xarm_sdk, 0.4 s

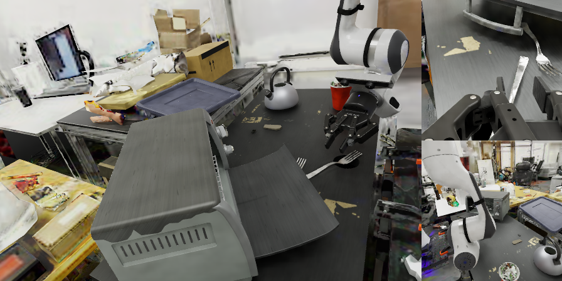R 322 -99 53, 31 86 -41, 94 -35 -1, 37. Camera 233 550 468, 52 -71 -48, -85 -49 -20
arm.set_servo_cartesian([322.1, -98.6, 53.1, -178.9, -65.9, 68.8])
arm.set_gripper_position(351)

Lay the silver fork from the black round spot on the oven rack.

arm.set_servo_cartesian([323.7, -99.2, 53.0, -179.1, -66.1, 68.9])
arm.set_gripper_position(345)
